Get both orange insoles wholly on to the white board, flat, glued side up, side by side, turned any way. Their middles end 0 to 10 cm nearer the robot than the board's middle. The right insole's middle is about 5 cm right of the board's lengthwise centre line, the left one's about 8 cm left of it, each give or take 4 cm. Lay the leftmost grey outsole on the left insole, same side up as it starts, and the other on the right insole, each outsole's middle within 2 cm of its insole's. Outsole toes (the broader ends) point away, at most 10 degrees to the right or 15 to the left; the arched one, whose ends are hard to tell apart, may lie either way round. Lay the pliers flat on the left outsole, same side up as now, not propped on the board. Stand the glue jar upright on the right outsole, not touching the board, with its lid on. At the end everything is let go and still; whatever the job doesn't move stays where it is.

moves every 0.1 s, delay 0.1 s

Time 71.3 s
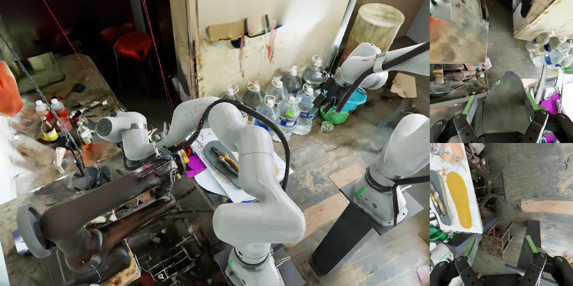C552 R612753486461591486581541543090e688631408 L407788480510584554583463542090e512699417

L511505497
L511505497
L511505497
L509504498
L506504498
L503503499
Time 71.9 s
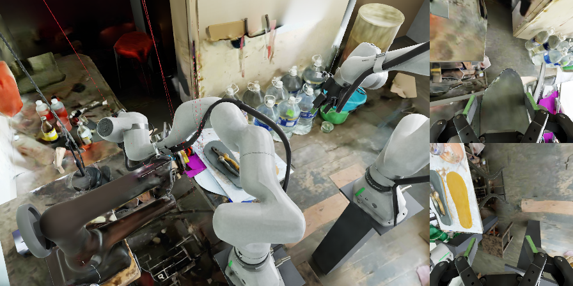C552 R612753486461591486581541543090e688631408 L409789480511584553583463541090e513699418

L501502499
L499502499
L499502499
L499502499
L499502499
L499502499
L499502499
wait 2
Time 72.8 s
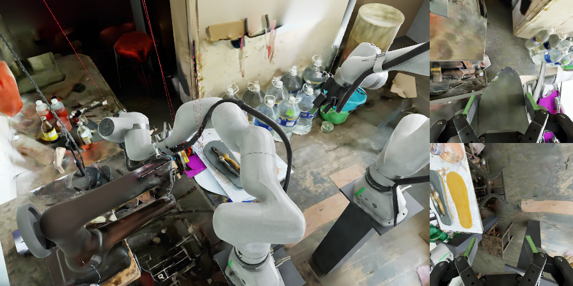C552 R612753486461591486580541543090e688631408 L410789479511584553583463541090e514700418

hold
hold
L500499501499500500494
L500499501499500500494
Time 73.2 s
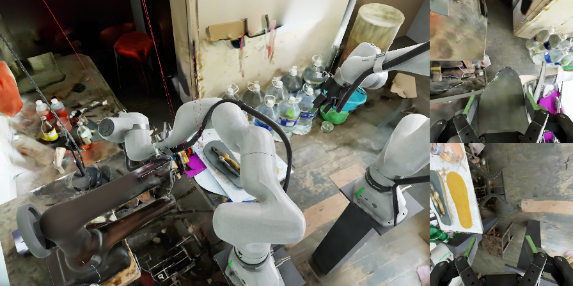C552 R612753486461591486580541543090e688631408 L410790479511584553583463542090e514700418

L500499501499500500476
L500500501499500500481
L500500501500500500482
hold
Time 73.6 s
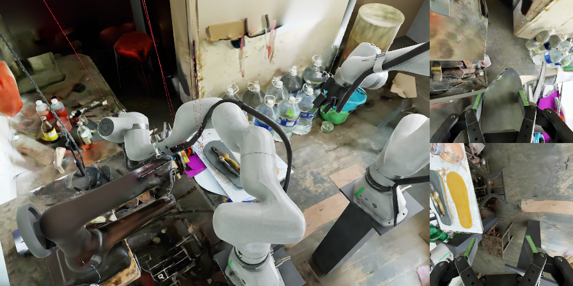C552 R612753486461591486580541543090e688631408 L409789479511584553583463542067e514700418

L503485501
L505469501
L507455501e513481499
L510446500e516475498
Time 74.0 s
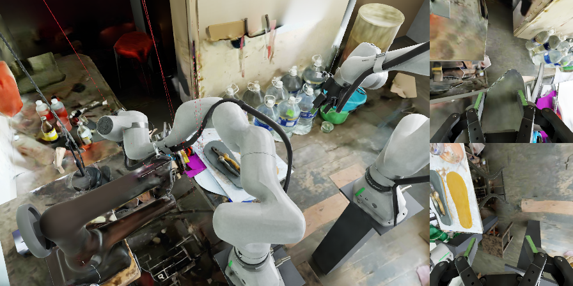C552 R612753486461591486580541543090e688631408 L409785479511584553583463542066e515699418

L511459498
L510475496
L509489495
L507496494
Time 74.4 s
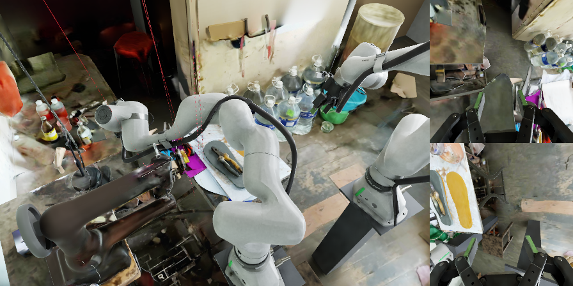C552 R612753486461591486580541543090e688631408 L410774481510584553583464542066e518697418

L506497494
L506496496
L506495498
L506495499
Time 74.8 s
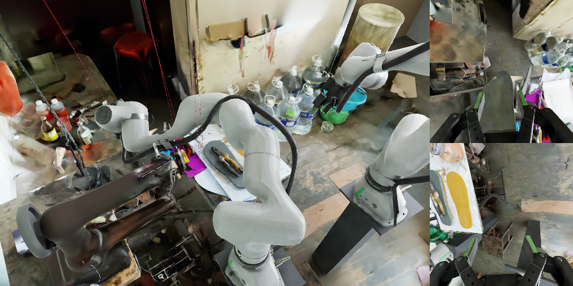C552 R612753486461591486580541543090e688631408 L410775479510585552583464543066e518696418

L506496499
L506496500
L505496500
L504496500
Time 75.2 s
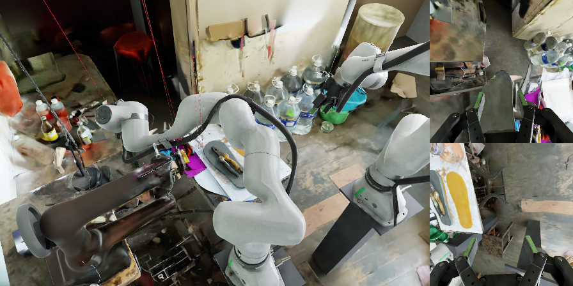C552 R612753486461591486580541543090e688631408 L410774479510585552583464543066e518696418

L503497500
L503498500
L503498500
L503498500
L503498500
L502498500
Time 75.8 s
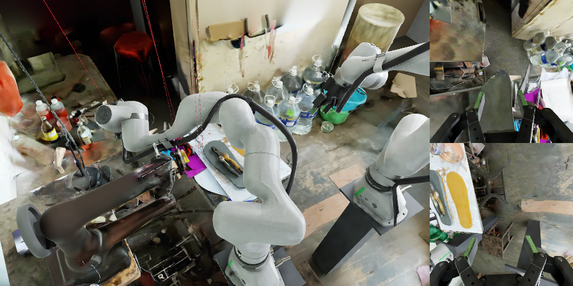C552 R612753486461591486580541543090e688631408 L411774479511585552583463543066e518695418

L501498500
hold
hold
L498501500
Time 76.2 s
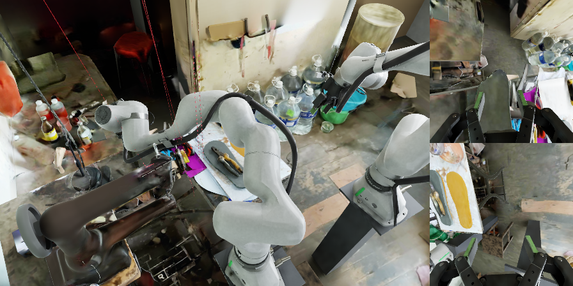C552 R612753486461591486580541543090e688631408 L412773479512584553582462542066e518693418

L497501500
L498501500
L498501500
L498501500
L498501500
L498501500
hold
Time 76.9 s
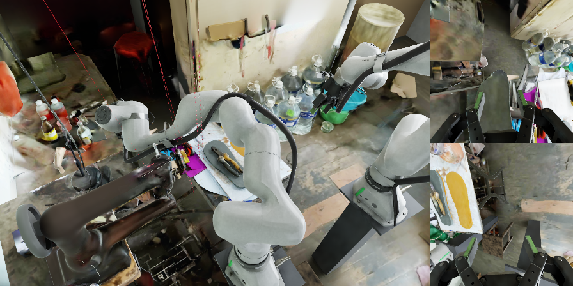C552 R612753486461591486580541543090e688631408 L412773479512584553582462543066e518693418

hold
hold
hold
L498504501499505502512
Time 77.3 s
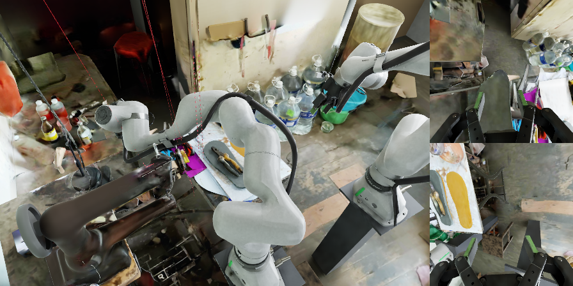C552 R612753486461591486580541543090e688631408 L411773479511584553582462543066e518693418

L496507501498508503512
L495510501497509503512
L493511503497510503513
L491513503497510502513
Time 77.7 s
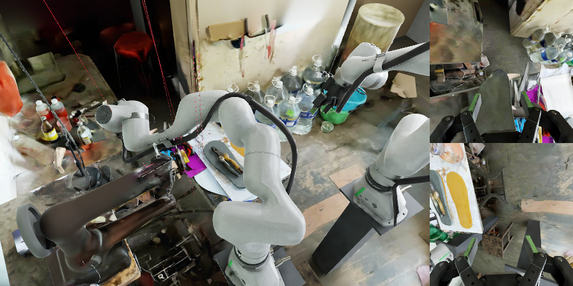C552 R612753486461591486580541543090e688631408 L412774479512585551586465537078e518693418

L490515502497510502513
L490515501496509502500
L492514500496507501500
L494512500497505500500
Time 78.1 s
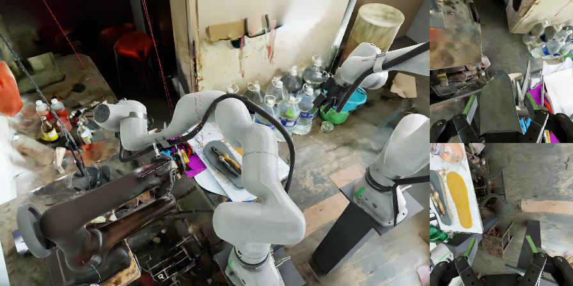C552 R612753486461591486580541543090e688631408 L411776480513586550590468531090e515694417

L496510500497503499500
L496509499497502499500
L496508499497502499500
L496508499497502499500
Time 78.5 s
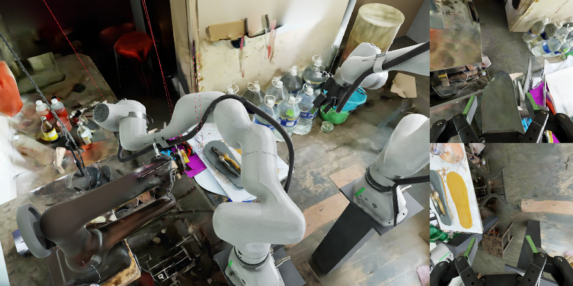C552 R612753486461591486580541543090e688631408 L410776480514586549591469529090e514695417

L496508499497502499500
L496508499497502499500
L496508498498502499500
L495507498
L496505498
L497502500
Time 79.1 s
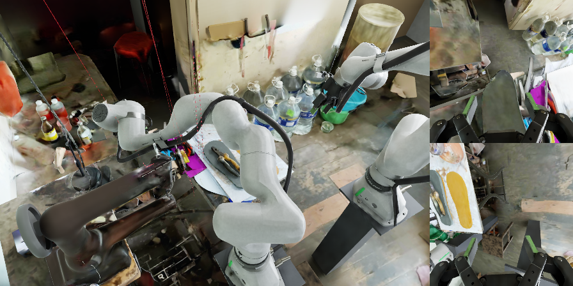C552 R612753486461591486580541543090e688631408 L410778480515586548591468528090e513696417

hold
hold
hold
hold
hold
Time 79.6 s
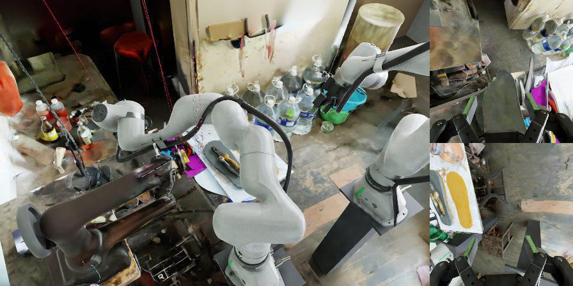C552 R612753486461591486580541543090e688631408 L410778480516587547591469528090e513697417

hold
hold
hold
hold
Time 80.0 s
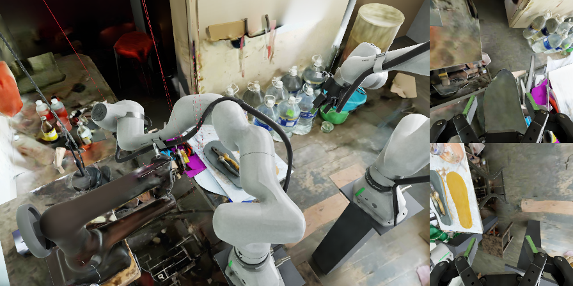C552 R612753486461591486580541543090e688631408 L409779479515587546591469527090e512697417

L500499502
hold
hold
hold
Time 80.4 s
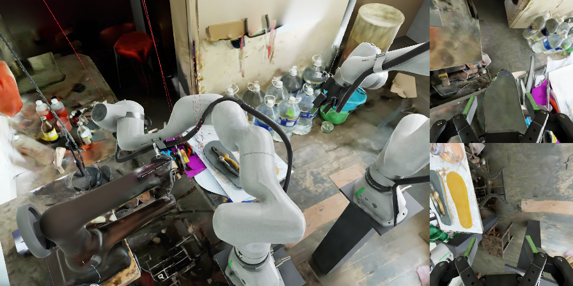C552 R612753486461591486580541543090e688631408 L409779480515587547591469527090e512698417

L501507507500498501500
L503515513
L504522516499497502500
L504526518499497503500
L503520514499497503500
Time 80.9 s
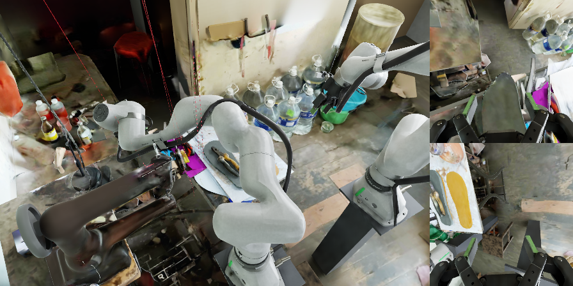C552 R612753486461591486580541543090e688631408 L410782482515587547591469528090e513700418

L502515509500498503500
L501509505500498502500
L500507502
L500506502
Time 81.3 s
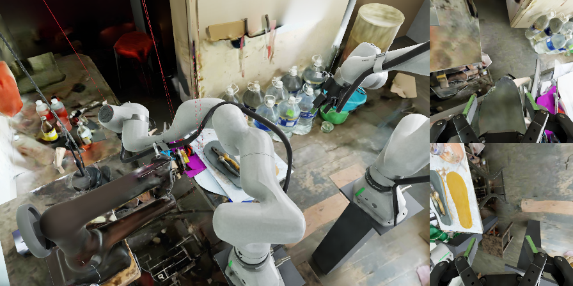C552 R612753486461591486580541543090e688631408 L411787484514588546591471528090e513703418

L501507500
L501508499
L502507496
L503506494e507491501
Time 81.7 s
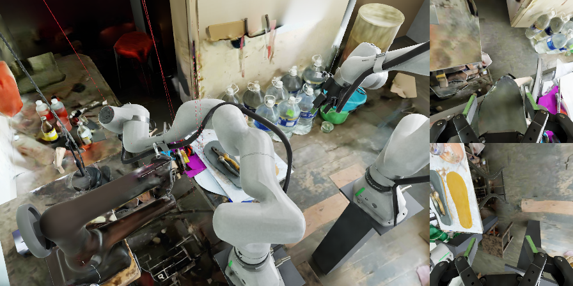C552 R612753486461591486580541543090e688631408 L411788484514588546591471529090e513704418

L503504493e508490500
L504503492
L506501491
L507500491
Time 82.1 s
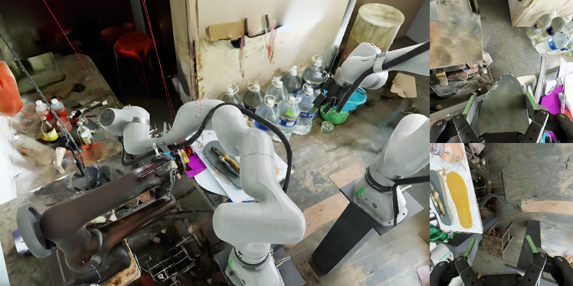C552 R612753486461591486580541543090e688631408 L411790483513588546591471530090e513704418

L507500493
L508499495
L508498497502500502500
L507498498502501502500
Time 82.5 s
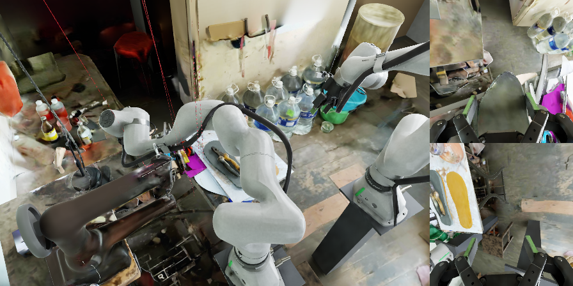C552 R612753486461591486580541543090e688631408 L411791481513588545590471531090e514704418

L507497498502501502500
L507497499503501502500
L507497498502500502500
L507497499
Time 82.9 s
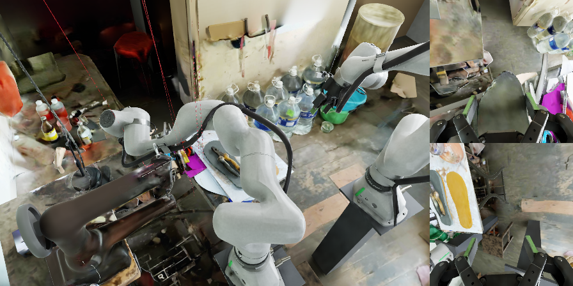C552 R612753486461591486580541543090e688631408 L411791481513588545591471531090e514704418

L507497499
L507497499
L506497499
L506497498
L507497499
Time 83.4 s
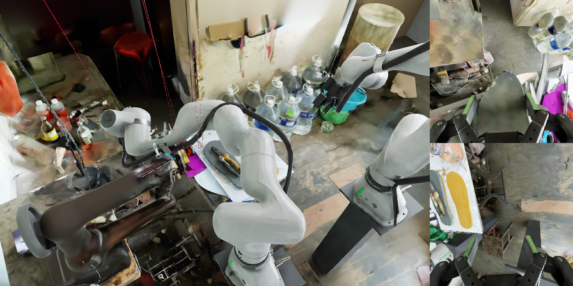C552 R612753486461591486580541543090e688631408 L411791481512588545591472531090e515704418

L507496499
L506496500503501500500
L506495500503501500500
L505495500503501500500
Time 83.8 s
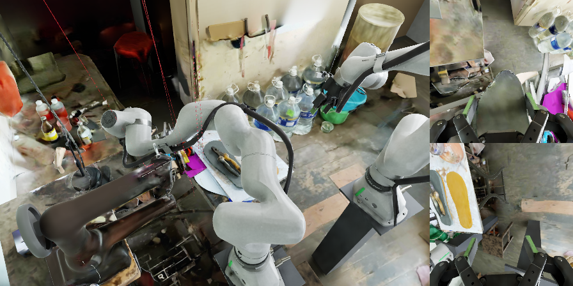C552 R612753486461591486580541543090e688631408 L411791481512589545591472531090e515704419

L505495500503501500500
L505495501
L505495501
L505495501503501500494
L505495501503501500494
L506495501503501500475
L506495500503500500481
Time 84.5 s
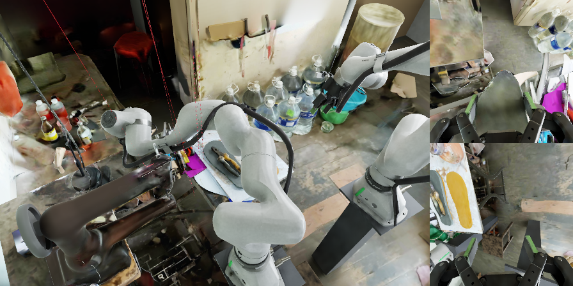C552 R612753486461591486580541543090e688631408 L411791481512589545591472531085e515704419

L506495500503500500481
L506495501503500500481
L506495501
L506495501
L507479501
L509463501
L511449500
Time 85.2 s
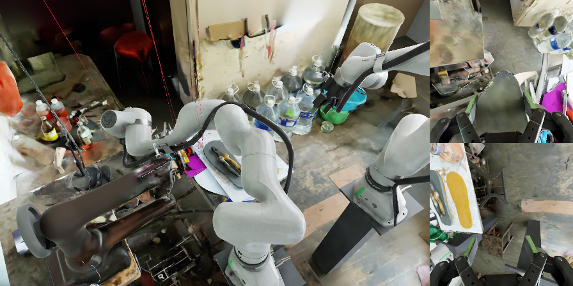C552 R612753486461591486580541543090e688631408 L411790481511588546591472531085e516703419

L512441498
L512456495
L511473493
L509489492498501498490
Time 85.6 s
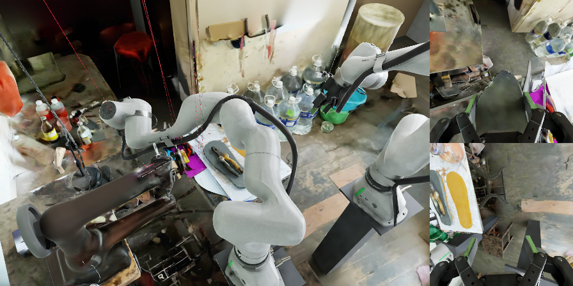C552 R612753486461591486580541543090e688631408 L412776483510587549592473530085e519696418

L507498492497501498490
L506500492497501498490
L505499493497501498490
L505499494497501499490
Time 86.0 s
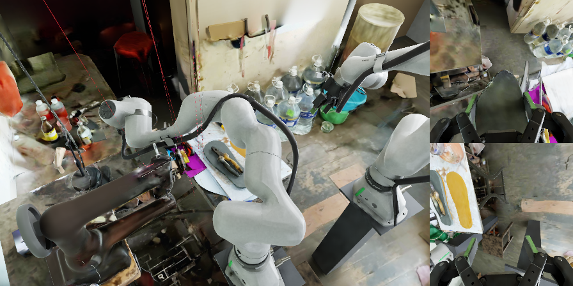C552 R612753486461591486580541543090e688631408 L413774482510586550591472530085e520695418

L505499494497501499490
L505499494497501499490
L505499494497501499490
L505499494497501499490
L504498495
L504496497
L502496499
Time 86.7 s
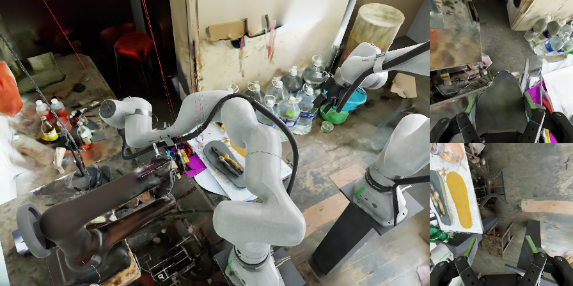C552 R612753486461591486580541543090e688631408 L414775481511587547591472530085e520694418

L502496499
L501497500
L501497500
L501497500
L501497500
L501497500
L501497500
L501497500
hold
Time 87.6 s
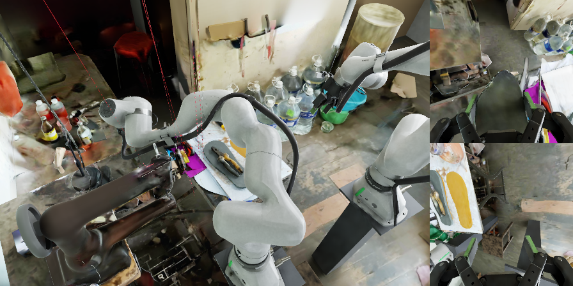C552 R612753486461591486580541543090e688631408 L414774481511587547591472529085e520694418

hold
hold
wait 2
L514498502497499501490
L528494504495499503490
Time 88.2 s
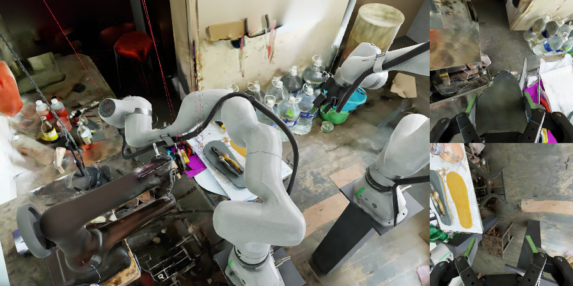C552 R612753486461591486580541543090e688631408 L415774481512587547591472530085e521693418

L541490507493498505490
L533491506495498505490
L534492503496498506490
L534495500496498506490
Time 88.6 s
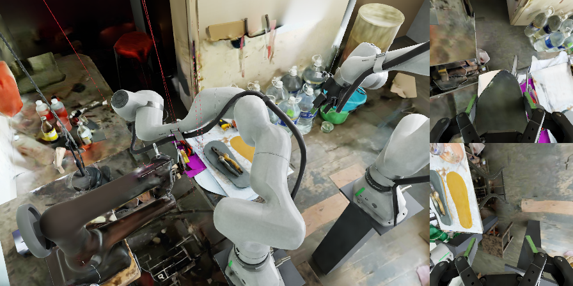C552 R612753486461591486580541543090e688631408 L425771483510590542592476531085e531692418

L536495498495498507490
L526496499496498506490
L529497499497498506490
L532498497497498505490
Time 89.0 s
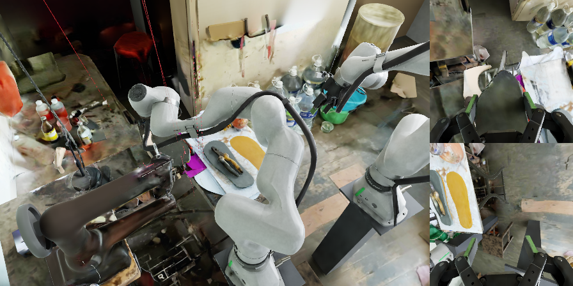C552 R612753486461591486580541543090e688631408 L437770484505592538593481533085e544691416

L536500496496498505490
L527499497497498505490
L529500497497498505490
L531501496497498505490
